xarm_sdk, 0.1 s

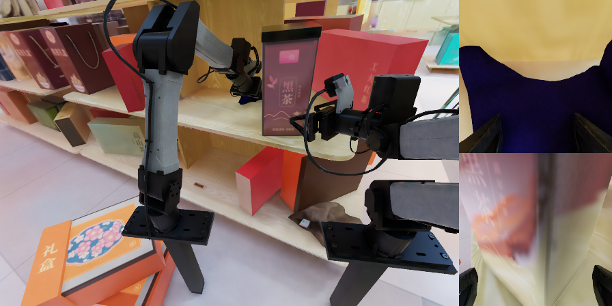R 252 -101 66, 69 71 -16, 72 -70 -1, 98. L 529 62 22, 71 -25 -66, -34 -94 -1, 60. Camera -256 -3 319, 78 19 -59, 17 -98 -9
right.set_servo_cartesian([251.5, -101.4, 65.9, -176.7, -80.9, 42.5])
right.set_gripper_position(850)
left.set_servo_cartesian([528.8, 62.1, 22.4, -179.5, -48.8, -20.4])
left.set_gripper_position(520)

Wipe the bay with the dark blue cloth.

right.set_servo_cartesian([251.6, -101.3, 66.2, -177.2, -80.9, 43.0])
left.set_servo_cartesian([533.6, 53.6, 36.3, -180.4, -48.2, -19.1])
left.set_gripper_position(522)
